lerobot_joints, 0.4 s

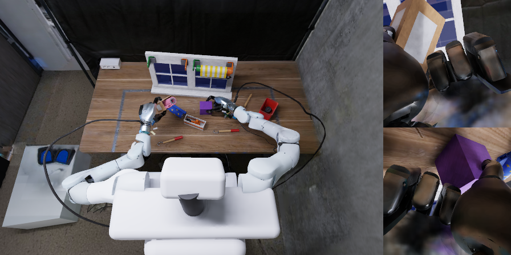R joints 2 -50 -97 -75 20 14 -10, 619 -80 52, -1 71 -71, -100 -1 0, 59, tips -29 -128 246, -28 -202 247, -5 -142 145, 20 -138 143, 37 -147 131. L joints 65 71 33 -140 19 46 36, 514 188 225, 67 -36 -65, 74 43 52, 51, tips -46 137 233, -48 201 231, -20 155 132, 0 156 130, 15 166 116. Camera -180 -10 1308, 46 2 -89, 2 -100 -2
{"right_j1.pos": 2.1, "right_j2.pos": -50.4, "right_j3.pos": -97.2, "right_j4.pos": -74.9, "right_j5.pos": 20.0, "right_j6.pos": 14.4, "right_j7.pos": -9.7, "right_grip.pos": 62, "right_thumb_x.pos": -28.6, "right_thumb_y.pos": -127.9, "right_thumb_z.pos": 246.5, "right_index_x.pos": -28.2, "right_index_y.pos": -201.7, "right_index_z.pos": 246.9, "right_middle_x.pos": -5.1, "right_middle_y.pos": -142.1, "right_middle_z.pos": 144.8, "right_ring_x.pos": 20.5, "right_ring_y.pos": -138.0, "right_ring_z.pos": 143.4, "right_little_x.pos": 36.7, "right_little_y.pos": -147.4, "right_little_z.pos": 131.1, "left_j1.pos": 65.5, "left_j2.pos": 70.9, "left_j3.pos": 33.4, "left_j4.pos": -139.9, "left_j5.pos": 18.8, "left_j6.pos": 46.4, "left_j7.pos": 36.4, "left_grip.pos": 53, "left_thumb_x.pos": -46.4, "left_thumb_y.pos": 137.4, "left_thumb_z.pos": 232.8, "left_index_x.pos": -48.4, "left_index_y.pos": 201.5, "left_index_z.pos": 231.2, "left_middle_x.pos": -19.7, "left_middle_y.pos": 154.6, "left_middle_z.pos": 132.4, "left_ring_x.pos": 0.2, "left_ring_y.pos": 155.6, "left_ring_z.pos": 130.2, "left_little_x.pos": 14.8, "left_little_y.pos": 166.0, "left_little_z.pos": 116.0}

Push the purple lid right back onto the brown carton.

{"right_j1.pos": 6.6, "right_j2.pos": -56.6, "right_j3.pos": -96.6, "right_j4.pos": -86.2, "right_j5.pos": 21.7, "right_j6.pos": 8.6, "right_j7.pos": -7.2, "right_grip.pos": 38, "right_thumb_x.pos": -28.6, "right_thumb_y.pos": -127.9, "right_thumb_z.pos": 246.5, "right_index_x.pos": -28.3, "right_index_y.pos": -202.0, "right_index_z.pos": 246.9, "right_middle_x.pos": -5.1, "right_middle_y.pos": -142.1, "right_middle_z.pos": 144.8, "right_ring_x.pos": 20.5, "right_ring_y.pos": -137.9, "right_ring_z.pos": 143.5, "right_little_x.pos": 36.7, "right_little_y.pos": -147.4, "right_little_z.pos": 131.1, "left_j1.pos": 65.5, "left_j2.pos": 70.9, "left_j3.pos": 33.4, "left_j4.pos": -139.9, "left_j5.pos": 18.8, "left_j6.pos": 46.4, "left_j7.pos": 36.4, "left_grip.pos": 31, "left_thumb_x.pos": -46.4, "left_thumb_y.pos": 137.4, "left_thumb_z.pos": 232.7, "left_index_x.pos": -48.5, "left_index_y.pos": 201.7, "left_index_z.pos": 231.2, "left_middle_x.pos": -19.7, "left_middle_y.pos": 154.6, "left_middle_z.pos": 132.4, "left_ring_x.pos": 0.2, "left_ring_y.pos": 155.6, "left_ring_z.pos": 130.2, "left_little_x.pos": 14.8, "left_little_y.pos": 166.0, "left_little_z.pos": 116.0}
